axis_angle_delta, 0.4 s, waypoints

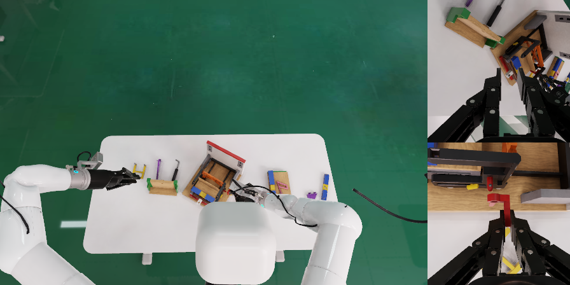R 527 -92 65, 39 40 -83, 86 -47 18, 7. L 493 322 281, 34 -50 -80, 43 -67 61, 20. Camera 75 8 1393, 47 1 -88, 4 -100 1

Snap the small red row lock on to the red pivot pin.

right position: -0.3 0.0 -0.2; rotation: 0.00 0.96 0.27 0.3; gripper: 0.0
left position: 0.0 0.0 0.0; rotation: 0.50 -0.70 0.50 0.1; gripper: 2.1
